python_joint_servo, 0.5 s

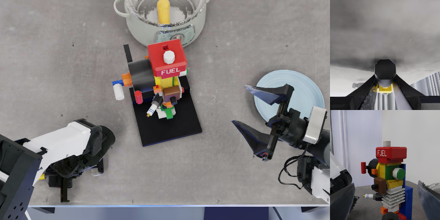R joints -2 78 22 92 -65 31, 280 -159 270, 42 88 21, 91 -42 -2, 79. L joints -28 105 51 -63 -37 45, 209 307 16, -8 70 -71, -99 -11 0, 19. Camera 2 6 878, 41 -1 -91, -2 -100 0
right.servo_j([-0.042, 1.368, 0.379, 1.603, -1.129, 0.549])
right.gripper.move(0.079)
left.servo_j([-0.490, 1.839, 0.893, -1.100, -0.637, 0.790])
left.gripper.move(0.019)

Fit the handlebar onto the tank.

right.gripper.move(0.080)
left.servo_j([-0.524, 1.623, 1.014, -1.190, -0.574, 0.507])
left.gripper.move(0.000)
